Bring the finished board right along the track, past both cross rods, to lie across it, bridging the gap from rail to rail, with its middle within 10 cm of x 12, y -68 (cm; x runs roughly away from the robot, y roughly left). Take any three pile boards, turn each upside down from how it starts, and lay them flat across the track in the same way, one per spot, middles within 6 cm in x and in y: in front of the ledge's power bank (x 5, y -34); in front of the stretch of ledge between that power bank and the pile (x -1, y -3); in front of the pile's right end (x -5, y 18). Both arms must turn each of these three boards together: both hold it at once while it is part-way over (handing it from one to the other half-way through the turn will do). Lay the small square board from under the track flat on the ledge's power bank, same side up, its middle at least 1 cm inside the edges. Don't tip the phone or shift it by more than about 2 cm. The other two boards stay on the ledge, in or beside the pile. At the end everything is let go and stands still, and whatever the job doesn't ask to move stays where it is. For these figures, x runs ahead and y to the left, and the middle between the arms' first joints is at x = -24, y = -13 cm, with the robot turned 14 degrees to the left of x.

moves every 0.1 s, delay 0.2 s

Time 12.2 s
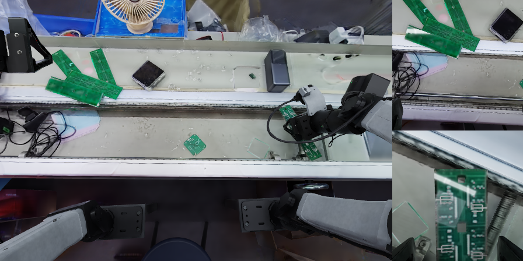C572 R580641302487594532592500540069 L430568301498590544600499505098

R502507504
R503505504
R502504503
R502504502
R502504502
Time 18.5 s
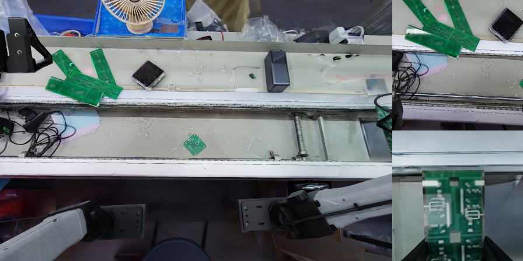C572 R653641303501594533600500499044 L430568301498590544600499505098

R500504503
R501505503
R501506503
R501507503
R500507502
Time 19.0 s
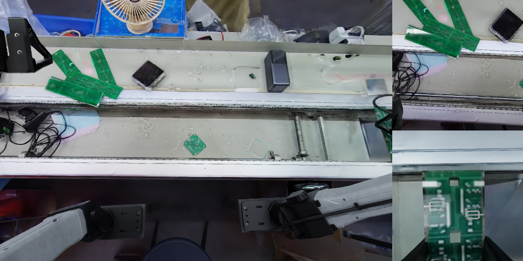C572 R653642303500595532600500499044 L430568301498590544600499505098

R499506502
R499504502
R498504501
R497504501
R497504501
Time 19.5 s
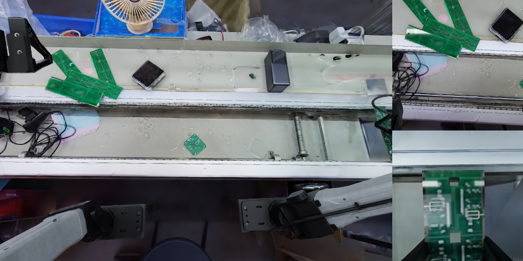C572 R653643303501595533600500499044 L430568301498590544600499505098

R497504500
R497503500
R498502501
R497502501
R497501500
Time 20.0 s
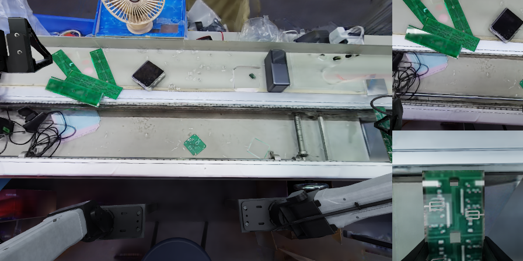C572 R654644303501594533600499499044 L430568301498590544600499505098

R497501500
R497501499
R497501499
R497501499
R498501499
R498501499
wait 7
R499501501
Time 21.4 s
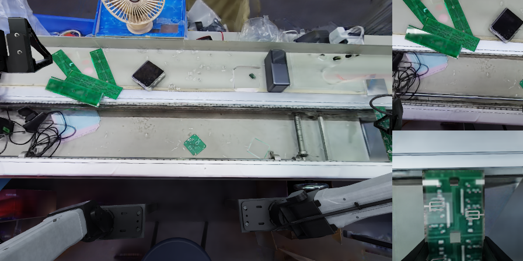C572 R654644304502594533600499499044 L430568301498590544600499505098

R499502504
R499501503
R499501503
R499503502
R500505502
R499505502
R500505502
R500505502500500501519
R499505502500500501519
R500504502500500501514
R504499502
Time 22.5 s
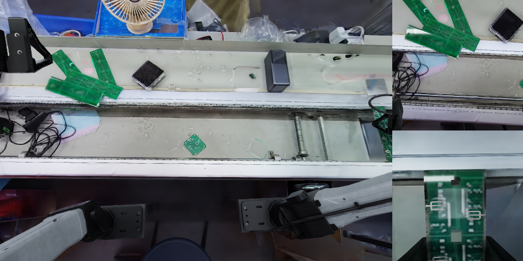C572 R653645304501595533600499499054 L430568301498590544600499505098

R507496502
R508495503
R507483502502500498513
R507472502501500498513
R499458501501501498516
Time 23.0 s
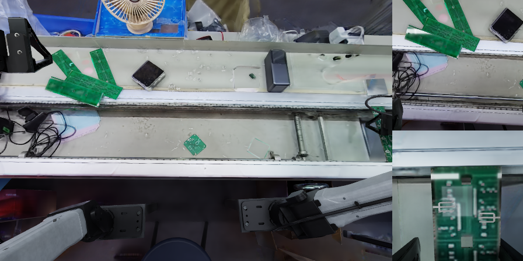C572 R651646304499595531600502499064 L430568301498590544600499505098

R490447499500502499510
R474453497500504499505
R464460498500505498500
R456474498499506499500
R455486497498508500500
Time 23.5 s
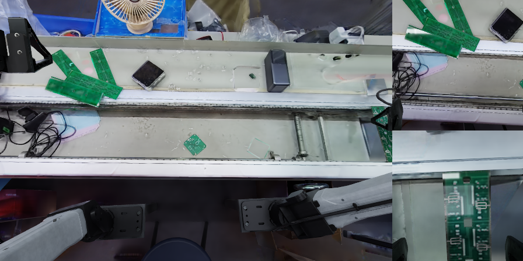C572 R648636304499595531600502497083 L430568301498590544600499505098

R458491497498509499500
R462490497499510498500
R464487499501510496500
R465486500501510496500
R465487500501510496500
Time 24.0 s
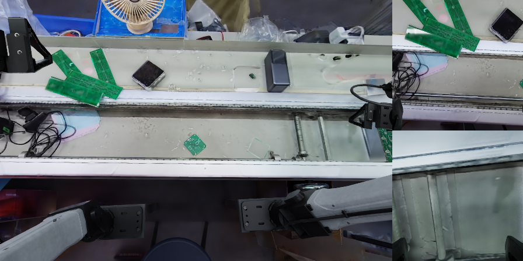C572 R629634302496597525599506490083 L430568301498590544600499505098

R464489500501510496500
R463490499501510497500
R463491499500511497500
R464491499500511497500
R463492499501511497500
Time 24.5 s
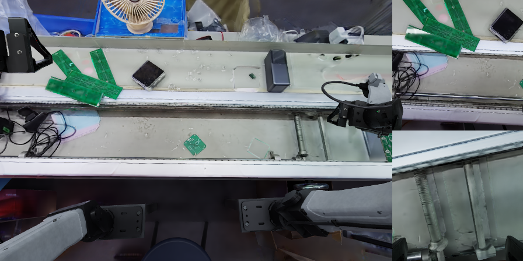C572 R610632300499598522598506480083 L430568301498590544600499505098

R463492497501511498500
R463492497501512498500
R462493498500512498500
R461494496500512498500
R461495494499513499500
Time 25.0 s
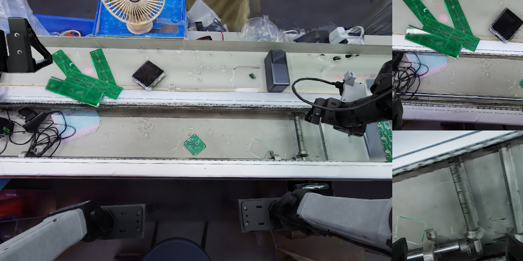C572 R592631300501598519596504472083 L430568301498590544600499505098

R461496493499513499500
R462496493499514499500
R461497493499514499500
R462496492499514500500
R463496493499514500500
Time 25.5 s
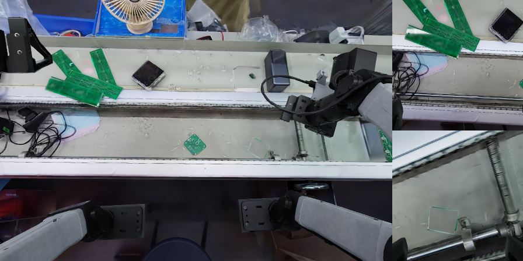C572 R573631299502599516593504464083 L430568301498590544600499505098

R463496492499514499500
R463497493499515499500
R464496494500515499500
R464495496500515499500
R464495498500515499500
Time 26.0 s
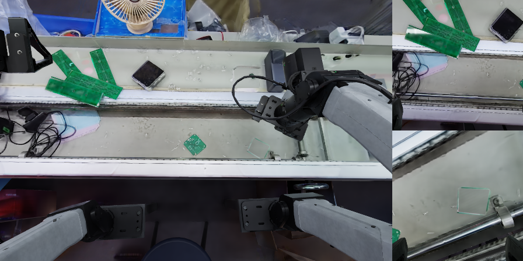C572 R555631297502599511589503456083 L430568301498590544600499505098

R463494500500514499500
R463494501501515499500
R462494501501514500500
R463495500501514500500
R462495500501514500500
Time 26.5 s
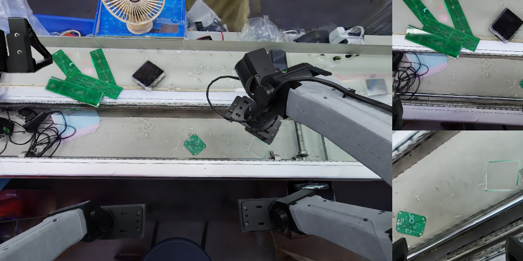C572 R537631295502600508584502446083 L430568301498590544600499505098

R461495500500514500500
R461495500500513500500
R461497500500513500500
R461499498500512500500
R462500498499512500500
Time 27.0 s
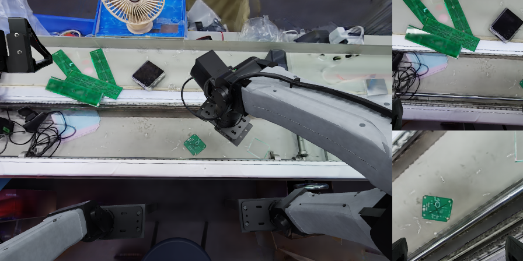C572 R519631294503600505577501437083 L430568301498590544600499505098

R468508498499511500500
R474516499499510501500
R485528499500507500500
R490535502501505501500
R493539503502503502500
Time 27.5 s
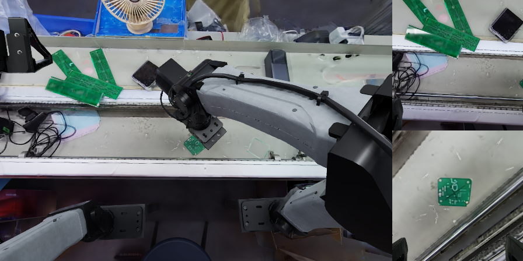C572 R505635293504600502570498429083 L430568301498590544600499505098

R496540503502502502500
R495535504503501502500
R495528505504500502500
R495522505504499502500
R496518504503499502500
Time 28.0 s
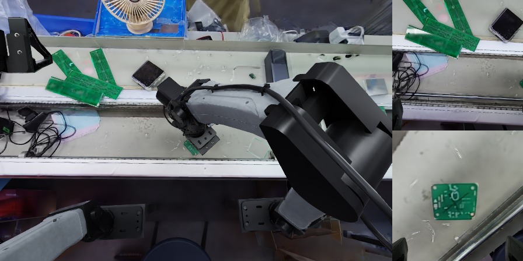C572 R504651292505600500567497426083 L430568301498590544600499505098

R498515503
R500511502
R501509500
R501509500
R502510499
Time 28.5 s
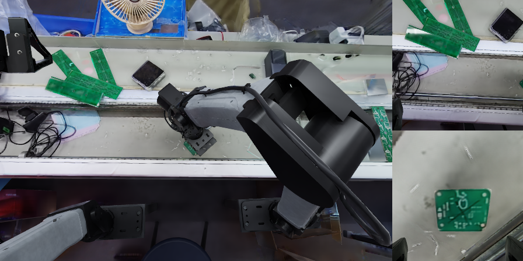C572 R503657293503600502568500426083 L430568301498590544600499505098

R502511499
R503510499
R502507499
R502504499
R503502499
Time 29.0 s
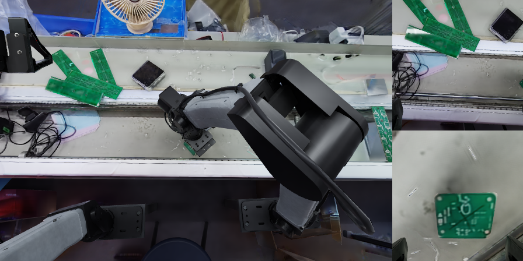C572 R503660294502600502568500426083 L430568301498590544600499505098

R503502498
R504502498
R503501498
hold
hold
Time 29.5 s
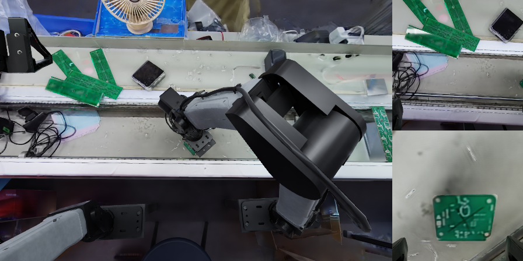C572 R503661293502600502568500426083 L430568301498590544600499505098

hold
R503504501
R505509501501501499500
R507514501
R507516502
R506512503
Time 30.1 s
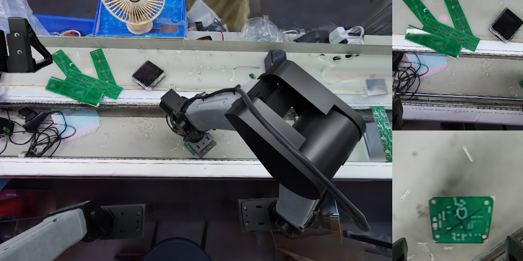C572 R504663293502600502568500426083 L430568301498590544600499505098

R506511502
R506510502
R507510502
R506510502
R504510502499501499500
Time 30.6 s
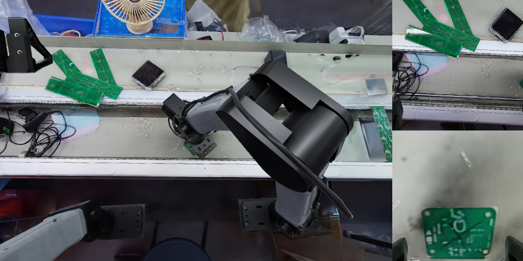C572 R505667293503600503568501426083 L430568301498590544600499505098

R503510502
R503510502
R502506502
R502504502
R502504502
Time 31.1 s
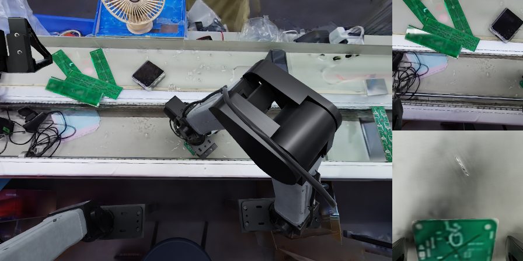C572 R505670293503600503567500426083 L430568301498590544600499505098

R502504502
R502504502500501500495
R502504502500501500495
R502504502500501500492
R502503502500501500492
R501503502500501500492
R501503502500501500492
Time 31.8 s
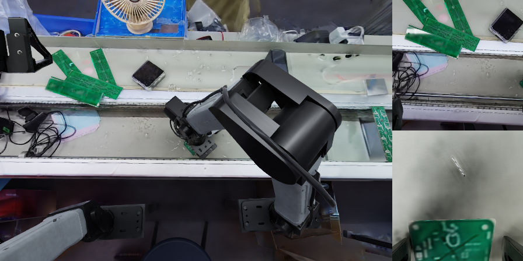C572 R506670292504600502567499426075 L430568301498590544600499505098

R501503502500500500492
R501503501500500500492
R501503501501500500492
R501503501500500500492
R501503501500500500495
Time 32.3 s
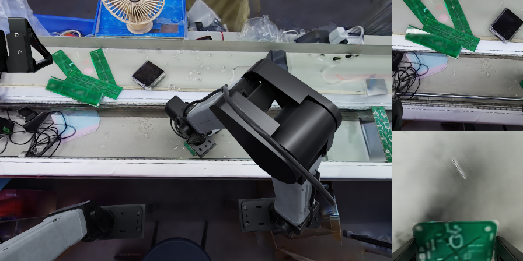C572 R506670293504600502567499426065 L430568301498590544600499505098

R501504500500500500492
R502504499500500499492
R502504498500500499492
R503505497500500499492
R504505497499500499494
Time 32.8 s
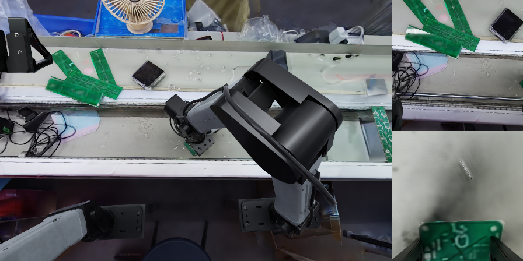C572 R505670294503600503567500426055 L430568301498590544600499505098

R504505496499500499495
R505505496
R505505496
R505505495
R505505495
R505505495
R505505495
R505505496
R505505495
R505505495
R505505495
R505505495
R504501497
R502498498500500499500
R501494499500500500505
R500490501500500500505
R502484499500500500537
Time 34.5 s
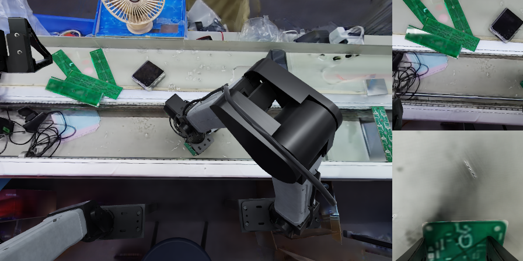C572 R505670294502600503567501426050 L430568301498590544600499505098

R505478496500500499534
R505478495499500499518
R503480497
R501485499
R500488500
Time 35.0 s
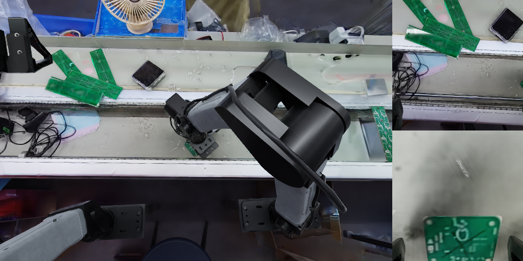C572 R506668293503600503567500426087 L430568301498590544600499505098

R500488500
R499489500
R499492500
R499497500
hold
